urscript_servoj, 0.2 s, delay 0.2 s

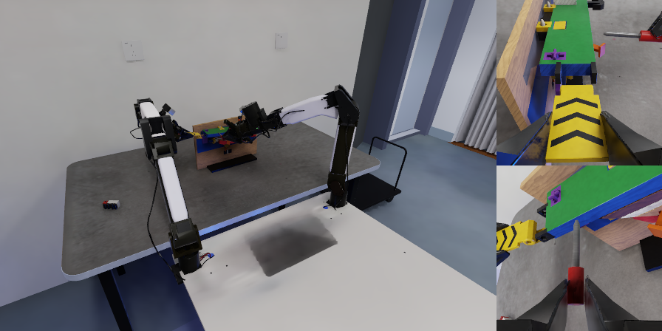R joints 43 87 63 -1 10 58, 375 -4 206, 76 46 -46, 0 -71 -71, 10. L joints -4 129 130 -76 63 78, 463 118 213, 4 -89 -45, -100 -2 -4, 34. Camera -577 430 666, 75 -43 -49, -50 -87 0
servoj([0.7544, 1.5190, 1.0968, -0.0097, 0.1830, 1.0045]) # right
rq_move(225) # right
servoj([-0.0711, 2.2601, 2.2758, -1.3259, 1.0986, 1.3683]) # left
rq_move(158) # left

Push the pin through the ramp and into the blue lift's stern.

servoj([0.8062, 1.5770, 1.1268, 0.0630, 0.1865, 1.0485]) # right
rq_move(255) # right
rq_move(255) # left
